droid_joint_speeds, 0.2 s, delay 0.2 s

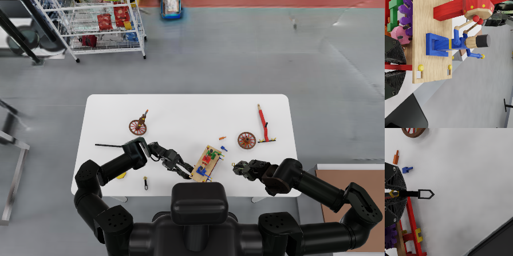R joints -47 -83 67 -137 98 -47 12, 323 -196 107, 31 38 -87, -72 69 5, 8. L joints -50 45 -85 -86 29 -16 -61, 284 17 62, -43 -75 -50, -87 49 0, 8. Camera 29 1 1346, 37 1 -93, 1 -100 -1

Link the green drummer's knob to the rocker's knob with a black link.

[0.31, -0.29, 0.35, 0.19, 0.73, 1.33, -0.45, 1.00, 0.00, 0.00, 0.00, 0.00, 0.00, 0.00, 0.00, 1.00]
